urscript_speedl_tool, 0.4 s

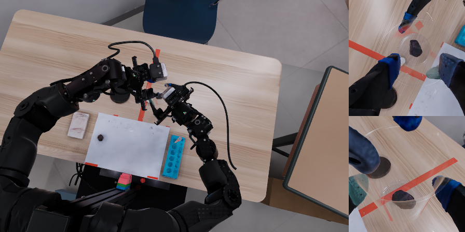R -51 781 247, -66 35 67, 71 0 70, 68. L -57 732 246, 50 86 10, 21 -1 -98, 39. Camera 962, 0 98 21, 100 0 0

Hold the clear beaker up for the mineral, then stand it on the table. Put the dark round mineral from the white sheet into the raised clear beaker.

speedl(in_tool([0.000, 0.000, 0.000, 0.00, 0.00, 0.00]), a=5) # right
rq_move(182) # right
speedl(in_tool([-0.043, -0.002, -0.119, -0.01, 0.01, 0.01]), a=5) # left
rq_move(76) # left
